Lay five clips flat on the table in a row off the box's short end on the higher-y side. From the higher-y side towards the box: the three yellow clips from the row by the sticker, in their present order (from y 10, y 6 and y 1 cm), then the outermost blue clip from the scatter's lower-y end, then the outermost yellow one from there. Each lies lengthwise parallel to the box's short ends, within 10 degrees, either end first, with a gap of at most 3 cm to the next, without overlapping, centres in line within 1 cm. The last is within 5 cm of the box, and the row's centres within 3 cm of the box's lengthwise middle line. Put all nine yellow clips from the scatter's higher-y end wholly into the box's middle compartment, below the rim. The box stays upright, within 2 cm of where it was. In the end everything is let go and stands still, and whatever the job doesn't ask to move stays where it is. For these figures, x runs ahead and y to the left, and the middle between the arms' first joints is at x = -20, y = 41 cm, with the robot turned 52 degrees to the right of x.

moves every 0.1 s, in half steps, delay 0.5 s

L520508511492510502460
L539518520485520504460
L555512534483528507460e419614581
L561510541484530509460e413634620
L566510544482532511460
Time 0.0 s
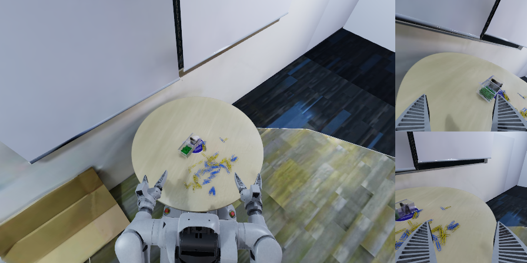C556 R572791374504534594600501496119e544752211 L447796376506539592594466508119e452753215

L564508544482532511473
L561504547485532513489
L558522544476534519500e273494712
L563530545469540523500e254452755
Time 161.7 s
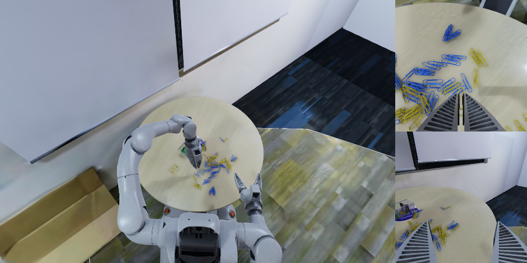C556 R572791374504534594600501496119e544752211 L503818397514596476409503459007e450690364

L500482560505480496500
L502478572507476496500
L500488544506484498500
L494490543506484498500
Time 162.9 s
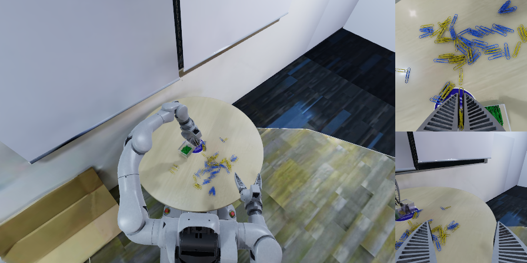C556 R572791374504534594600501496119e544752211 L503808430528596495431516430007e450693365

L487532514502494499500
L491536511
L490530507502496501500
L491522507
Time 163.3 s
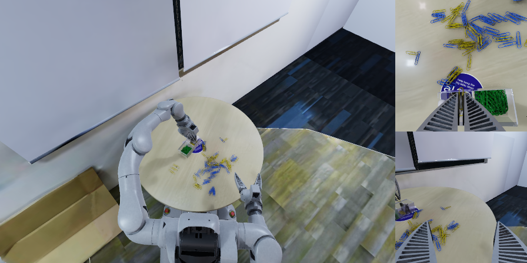C556 R572791374504534594600501496119e544752211 L498808439530595501438520424007e449696365

L493518504
L493518504
L498516501
L496514501
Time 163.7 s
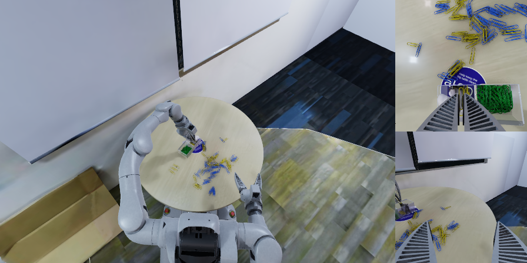C556 R572791374504534594600501496119e544752211 L497814441531595503441521422007e449699366

L496514501
L496514501
L496514501
L496510501
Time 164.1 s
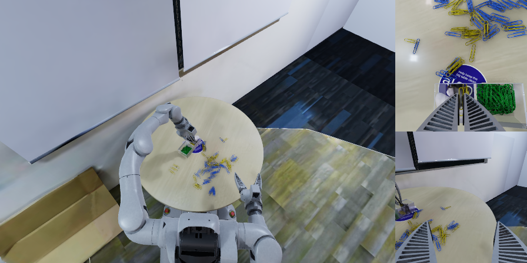C556 R572791374504534594600501496119e544752211 L496817442530595503442521421007e449701366

L496506501
L495502504
L495502504
L496502501
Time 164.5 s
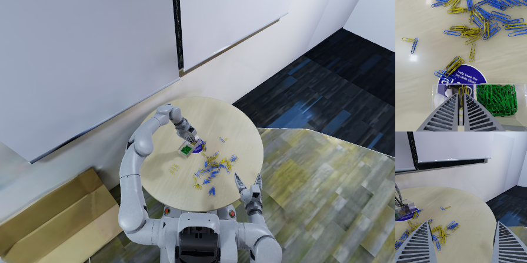C556 R572791374504534594600501496119e544752211 L497819442531595503442521421007e450702366

hold
hold
hold
hold
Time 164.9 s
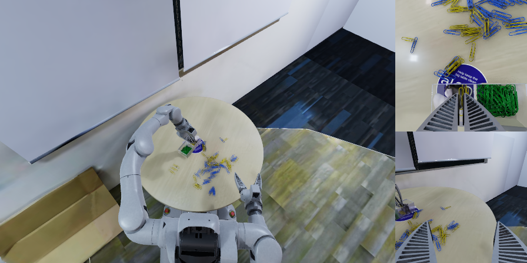C556 R572791374504534594600501496119e544752211 L496819442530595504442521421007e450703367

L498500501500500500506
L500500500500500500506
hold
hold
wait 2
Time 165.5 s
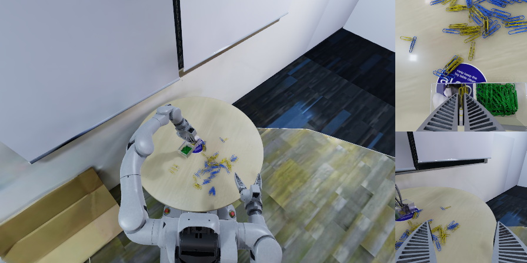C556 R572791374504534594600501496119e544752211 L496819442530595504442521422009e450703367

L500476500
L500452500
L518442476496506501500
L542444451494514500500
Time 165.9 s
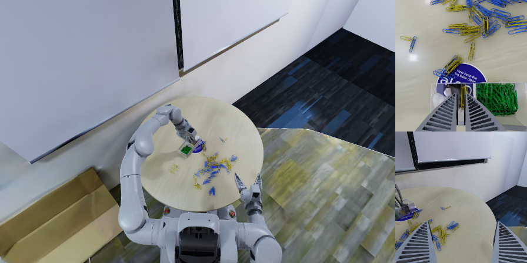C556 R572791374504534594600501496119e544752211 L496819442530595504442521422012e450702366

L544466436494518500500
L535488432494518502500
L527500434494516502500
L513506436495518504500
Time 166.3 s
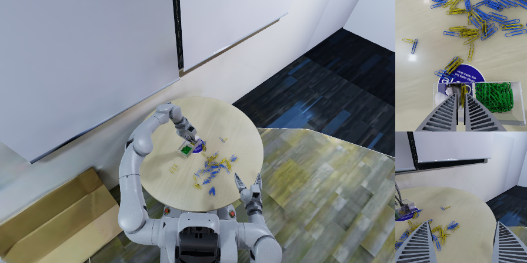C556 R572791374504534594600501496119e544752211 L497813440529596502439519423012e449698366

L504512432495518504500
L501512429494520502500
L497512430492520502500
L494514429493520504500
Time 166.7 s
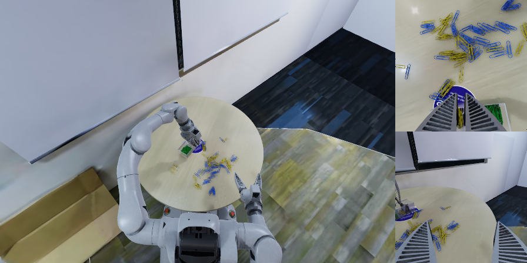C556 R572791374504534594600501496119e544752211 L504810426527596494430515431012e449691364

L492516427495518504500
L492516429495518504500e482490497
L491516430495518504500e483494499
L491518430495518504500
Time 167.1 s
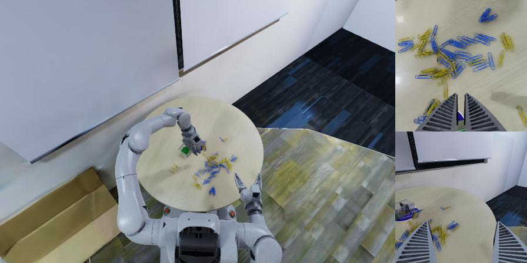C556 R572791374504534594600501496119e544752211 L504813412523596486420511440012e447688363

L490518434495516504500
L492516444497512503500
L495514454497510503500
L496512464497508503500
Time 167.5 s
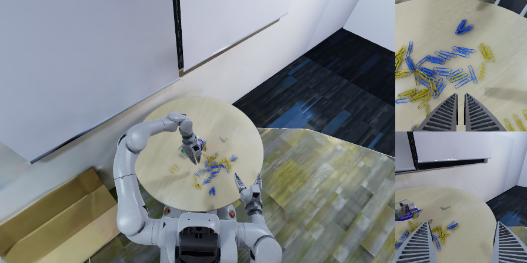C556 R572791374504534594600501496119e544752211 L502816397518596479413506452012e446686363

L497510474498506501500
L499514484
L500516492500502500500
L498516494
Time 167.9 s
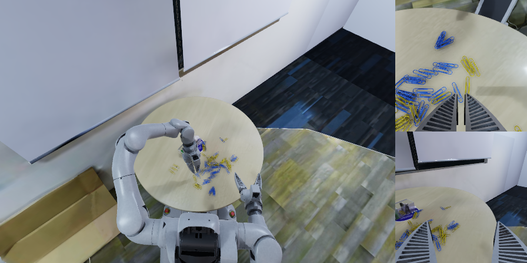C556 R572791374504534594600501496119e544752211 L501820386513596475408502460012e445685362

L500516494
L501514496498502501500
L501512496
L501510496
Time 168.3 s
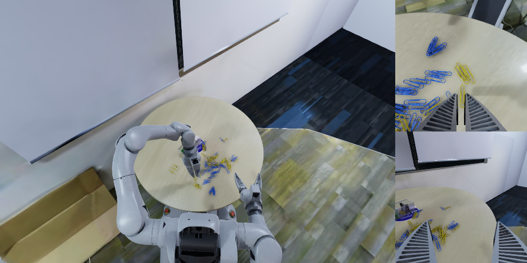C556 R572791374504534594600501496119e544752211 L500822382511596474407501463012e445685362

L501510496
L501508498
L501506498
hold
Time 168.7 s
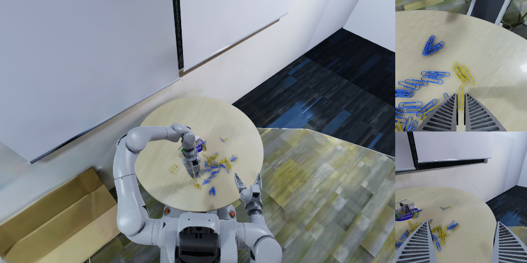C556 R572791374504534594600501496119e544752211 L500825381511596473407500464012e446687363

hold
hold
hold
L500506500500502500506
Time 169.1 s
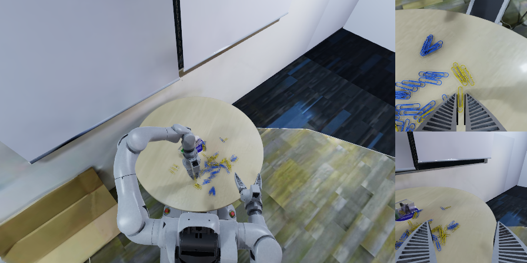C556 R572791374504534594600501496119e544752211 L500826381511596473406500465012e446688363

L502510499500504500506
L504508499
L504506499
L502504499
L502504499
L502502499
L503502497
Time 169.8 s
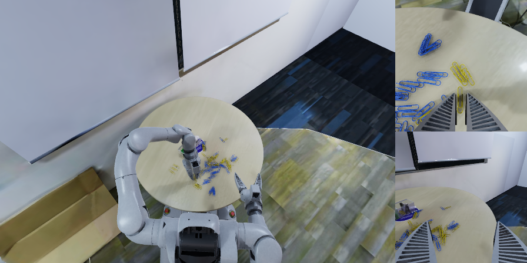C556 R572791374504534594600501496119e544752211 L500828381510596473406500466017e447689364

L502502499
L502502499
hold
hold
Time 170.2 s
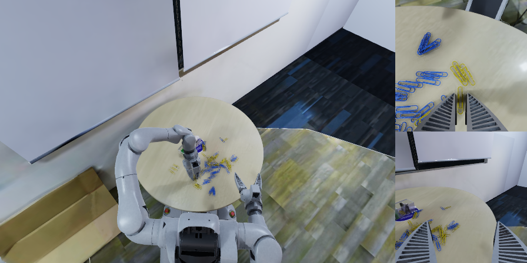C556 R572791374504534594600501496119e544752211 L500829381510596473406500466017e447690364

L501502498
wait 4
L500502500500500500490
L502502499500500500490
L502500499
L502500499
L500496500
L500494500
L500486500
L500480500
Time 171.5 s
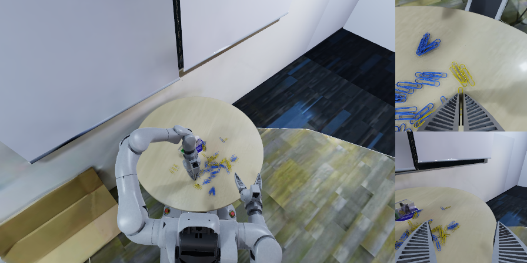C556 R572791374504534594600501496119e544752211 L500829381510596473406500466004e447690364

L509468518
L521458536
L516472527
L507492504
L505498495
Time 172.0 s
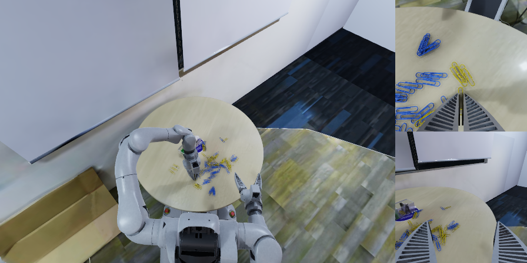C556 R572791374504534594600501496119e544752211 L499828381509596473406500467005e447689364

L505498495
L505498495
L503498495
L503498497
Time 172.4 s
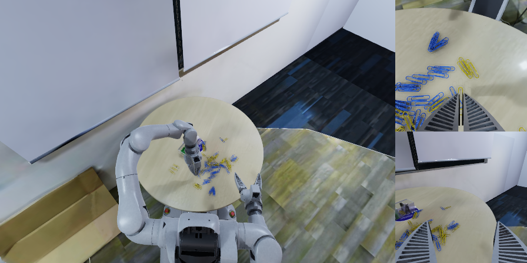C556 R572791374504534594600501496119e544752211 L501823386510596474406500466005e448688363

hold
hold
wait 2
L501492518502498499500
L504486536502496499500
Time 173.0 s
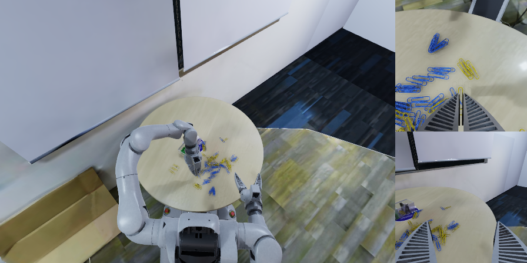C556 R572791374504534594600501496119e544752211 L502823385510596473406500466005e449688364

L507480554503490497500
L508478564503484495500
L504484551503486497500
L502484551503486497500
L503478563505480496500
L504476574507478494500
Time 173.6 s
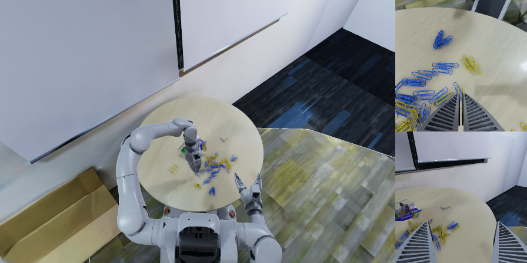C556 R572791374504534594600501496119e544752211 L503820392512596475407502463005e449689364

L500486546505486496500
L498488544503484497500
L500482560505478496500
L498478575507476496500
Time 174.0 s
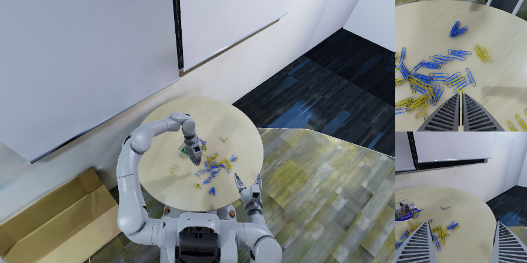C556 R572791374504534594600501496119e544752211 L504816403517596479412505453005e449690364

L497486549506484498500
L492490546506484498500
L490486561507480496500
L484484577507476496500e509508502
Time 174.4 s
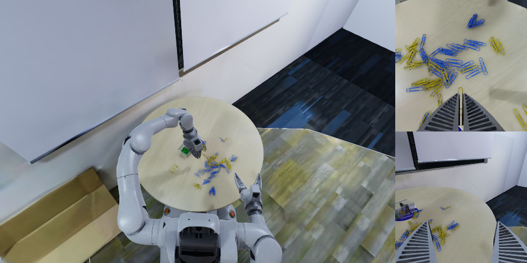C556 R572791374504534594600501496119e544752211 L505812413523596484419510443005e449691364

L489492549504484499500e513506501
L479500543506488498500
L465504553506484498500
L457506560506480498500
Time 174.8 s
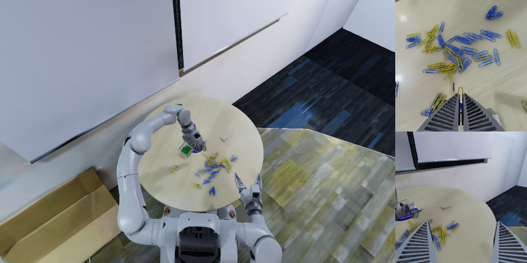C556 R572791374504534594600501496119e544752211 L505809424526596491426514434005e449692365

L471506537504486499500
L481520522502492499500
L485532515502494499500
L490536509502494499500
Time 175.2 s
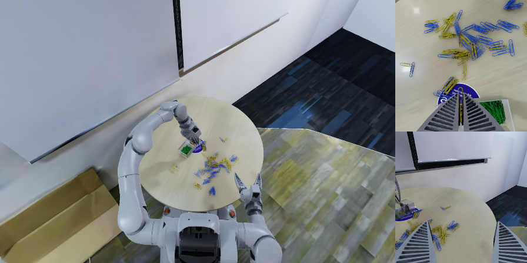C556 R572791374504534594600501496119e544752211 L501808435529596498435519427005e450694365

L490530507
L486524508
L489520505
L496518501
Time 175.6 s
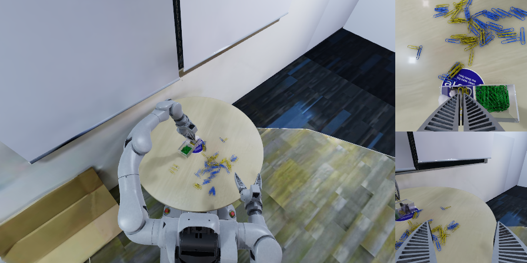C556 R572791374504534594600501496119e544752211 L497811441530595502440521423005e449697366

L496516501
L496514501
L496514501
L495514504
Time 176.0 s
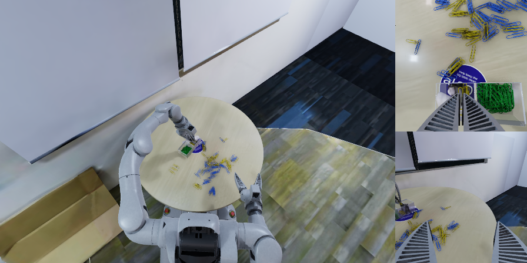C556 R572791374504534594600501496119e544752211 L496815442530595503442521421005e449700366

L495514504
L494508502
L496504501
L494502502
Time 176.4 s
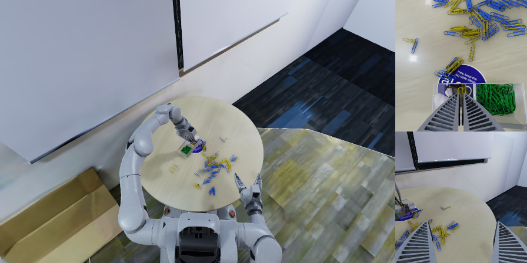C556 R572791374504534594600501496119e544752211 L496818442531595503442521421005e450702366

L494502502
L496502501
L494502502
L494502502
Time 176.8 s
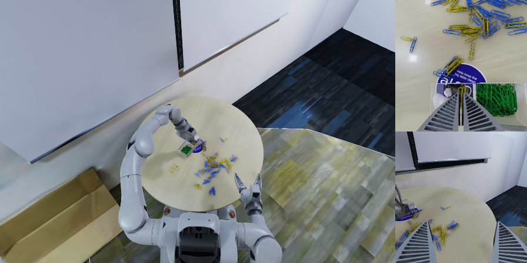C556 R572791374504534594600501496119e544752211 L496819442531595503442521421005e450703367

L496500501
hold
hold
hold
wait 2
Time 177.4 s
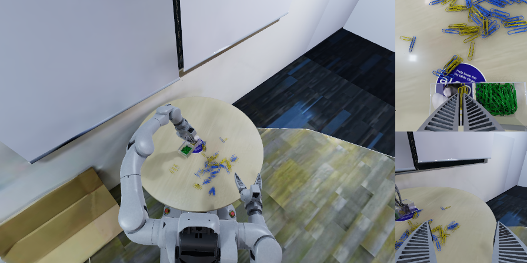C556 R572791374504534594600501496119e544752211 L496819442530595503441521422005e450703367

hold
L500500500500498500506
L500500500500498500506
L500500500
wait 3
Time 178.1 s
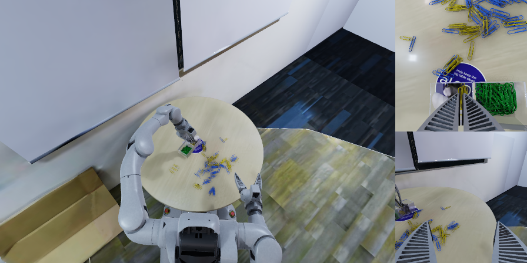C556 R572791374504534594600501496119e544752211 L496819442530595503442521421007e450703367

L500474500
L500450500
L519446480498500501500
L536456459496502501500
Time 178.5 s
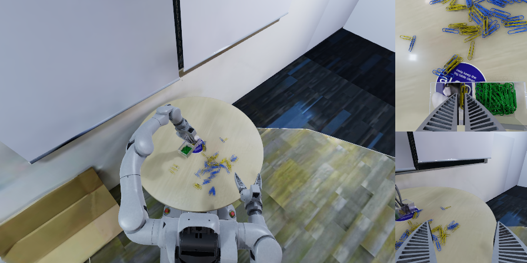C556 R572791374504534594600501496119e544752211 L496819442530595503442521421010e449701366

L537464454
L531480450496502501511
L530494437494502502511
L530500431494502500507e478468490
L519498457e479482493
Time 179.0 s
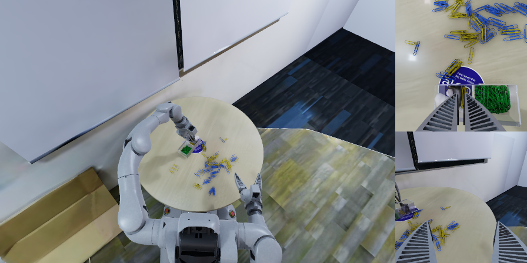C556 R572791374504534594600501496119e544752211 L498811437529596502441519421010e448694365

L509504458498500501500
L508510442497500503500
L510510426495502504500
L510502454
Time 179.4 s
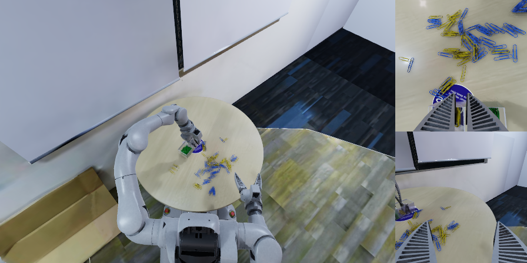C556 R572791374504534594600501496119e544752211 L505809426528596498440516422020e446687363

L508504454496502501500
L505510438494502502500
L506512426492502502500e477490494
L505506453e481496497
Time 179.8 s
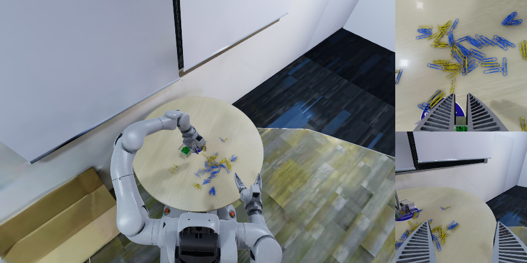C556 R572791374504534594600501496119e544752211 L507811415527596496439513422020e442683361

L501510454496500501500
L501514437496502501500
L504514426494502502500
L505506453
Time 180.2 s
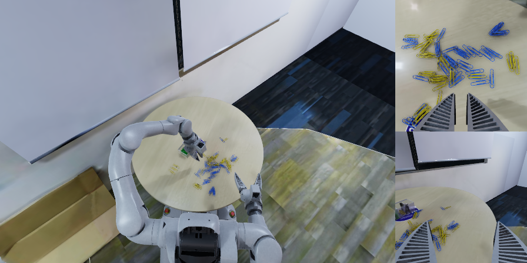C556 R572791374504534594600501496119e544752211 L508813404526596492438510422020e441680360

L503508453496500501500
L503512437494500502500
L503514424492502502500
L503508451
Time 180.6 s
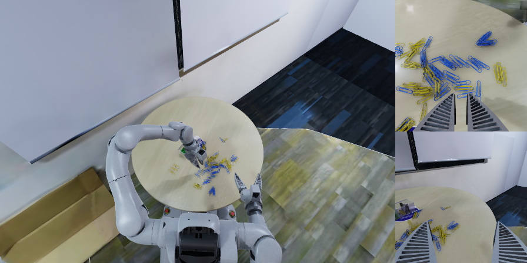C556 R572791374504534594600501496119e544752211 L509816392525596489437507423020e438678359

L503510453e490504501
L504512447496500501500e490506501
L501514446
L502512456
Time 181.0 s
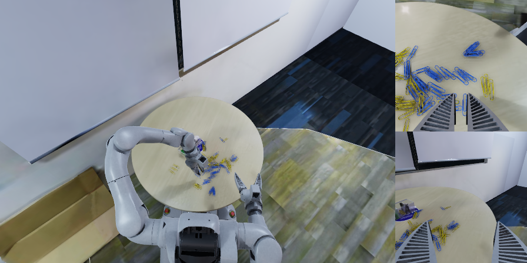C556 R572791374504534594600501496119e544752211 L509818381524596486436504423020e437677358

L503508466496500501500
L500512479
L502518485
L501518487
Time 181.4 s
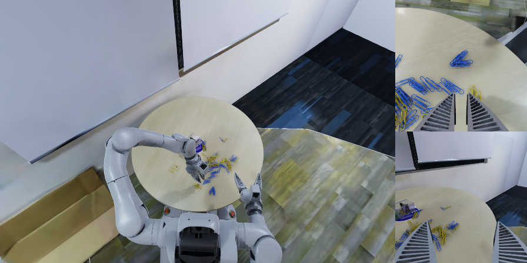C556 R572791374504534594600501496119e544752211 L510820372523596484436502423020e436677358

L499516488
L499514490
L500512492
L500512492
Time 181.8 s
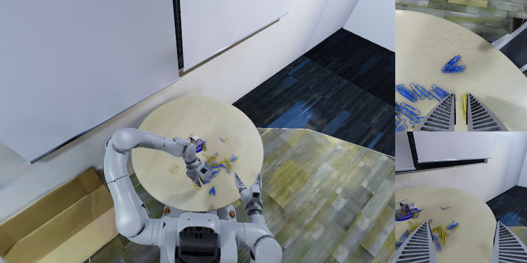C556 R572791374504534594600501496119e544752211 L510822368523596483436502423020e437678359

L500512492
L498512492499502502500
L499508496
hold
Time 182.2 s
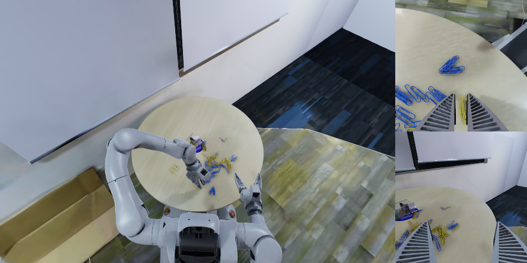C556 R572791374504534594600501496119e544752211 L510825367523596483436501423020e437680359

Le494506502
Le492506500
hold
hold
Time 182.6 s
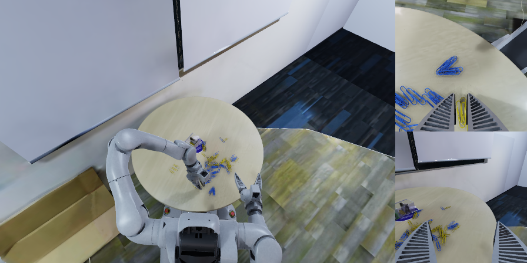C556 R572791374504534594600501496119e544752211 L510827366522596482436500423020e438681360

hold
L499504498
L499508498
L500508500
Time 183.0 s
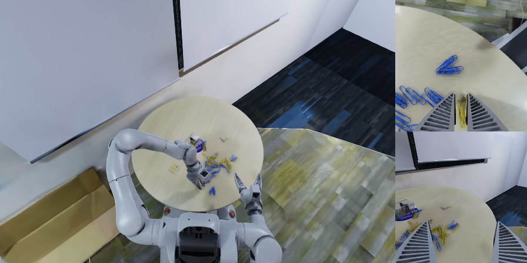C556 R572791374504534594600501496119e544752211 L510827366522596482436500423020e438682360

L501508502
L501508502
L499506502
L499506504
L501504504
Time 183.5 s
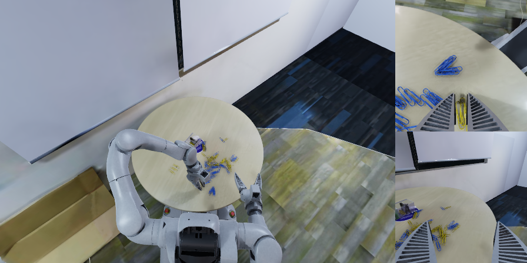C556 R572791374504534594600501496119e544752211 L510828365522596481435500424020e438682361

L501504504
L501504502
L501504502
L499504502
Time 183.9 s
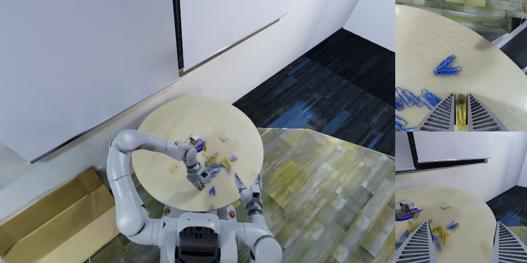C556 R572791374504534594600501496119e544752211 L510829365522596481435500424020e438683361

L499502502
hold
hold
hold
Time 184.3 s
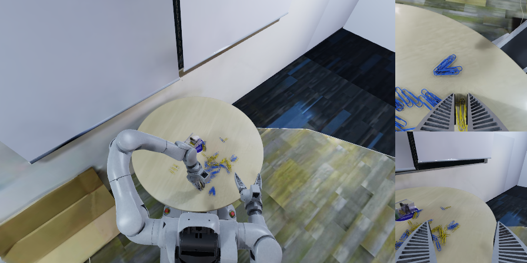C556 R572791374504534594600501496119e544752211 L510829365522596481435500424020e438683361

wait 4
L501502502500500500487
L501502502500500500487
hold
hold
L501498502
L501496502
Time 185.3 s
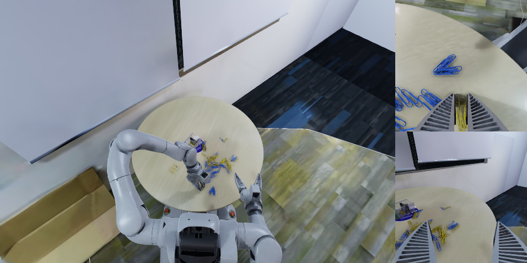C556 R572791374504534594600501496119e544752211 L510829365522596481435500424012e438684361

L500488500
L500480500
L502468516
L503460532
L506472527
L505488509
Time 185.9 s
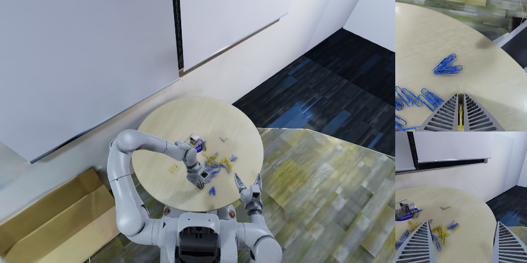C556 R572791374504534594600501496119e544752211 L510829366521596482435500424006e438683361

L504496499
L503496497
L503496497
L503496497
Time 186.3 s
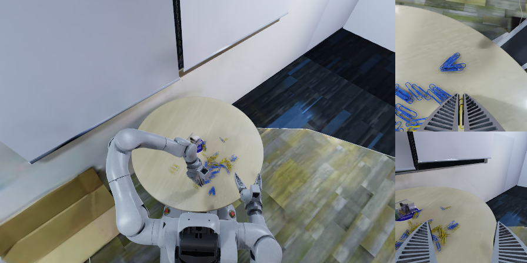C556 R572791374504534594600501496119e544752211 L510824370521596482435500424006e437681360

L501496498
hold
hold
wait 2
L501494516502500499500
